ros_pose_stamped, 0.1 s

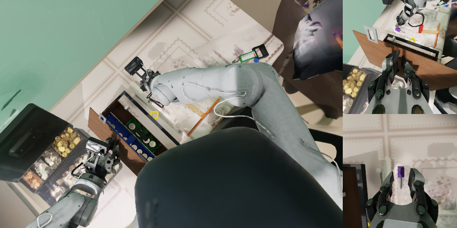R 521 26 60, 52 27 -81, 47 -88 0, 40. L 285 196 203, 66 -53 -53, -63 -78 0, 3. Camera 190 20 1054, 15 -5 -99, -32 -95 0
right_pose: {position: {x: 0.5214, y: 0.0257, z: 0.0599}, orientation: {x: -0.923, y: -0.230, z: -0.301, w: 0.073}}
right_gripper: {position: 0.0398}
left_pose: {position: {x: 0.2853, y: 0.1961, z: 0.2033}, orientation: {x: 0.824, y: -0.291, z: 0.457, w: 0.163}}
left_gripper: {position: 0.0033}

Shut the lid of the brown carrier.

right_pose: {position: {x: 0.5214, y: 0.0257, z: 0.0600}, orientation: {x: -0.923, y: -0.230, z: -0.301, w: 0.073}}
right_gripper: {position: 0.0402}
left_pose: {position: {x: 0.2924, y: 0.1829, z: 0.1993}, orientation: {x: 0.826, y: -0.295, z: 0.452, w: 0.163}}
left_gripper: {position: 0.0025}
